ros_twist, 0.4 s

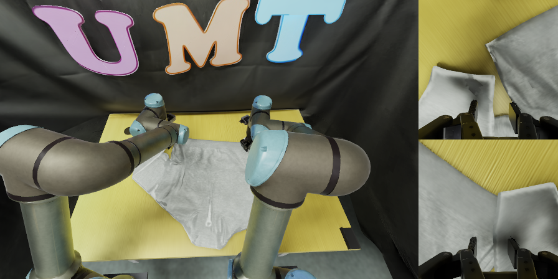R 614 -265 44, 0 0 -100, 49 -87 0, 44. L 644 180 43, 0 0 -100, -61 -79 0, 44. Camera 15 -21 901, 61 -3 -79, -4 -100 1

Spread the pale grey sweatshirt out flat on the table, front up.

right_twist: {linear: {x: 0.001, y: 0.000, z: -0.011}, angular: {x: 0.00, y: 0.00, z: 0.00}}
right_gripper: {position: 0.044}
left_twist: {linear: {x: -0.002, y: 0.002, z: -0.010}, angular: {x: 0.00, y: 0.00, z: 0.00}}
left_gripper: {position: 0.044}
